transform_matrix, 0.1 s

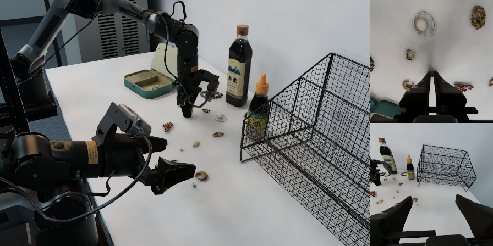R 181 -296 150, 95 -1 -30, 3 -99 13, 100. L 382 32 16, 0 1 -100, -68 -73 0, 6. Camera -8 -715 507, 38 76 -53, 89 -45 0
right matrix: 0.300 0.026 0.954 0.181 0.132 -0.991 -0.014 -0.296 0.945 0.130 -0.301 0.150; gripper: 0.100
left matrix: 0.731 -0.683 0.000 0.382 -0.683 -0.731 0.005 0.032 -0.003 -0.004 -1.000 0.016; gripper: 0.006

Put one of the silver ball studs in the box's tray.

right matrix: 0.300 0.026 0.954 0.182 0.133 -0.991 -0.014 -0.296 0.945 0.131 -0.300 0.150
left matrix: 0.712 -0.702 0.015 0.381 -0.702 -0.712 -0.008 0.056 0.016 -0.004 -1.000 0.061; gripper: 0.002
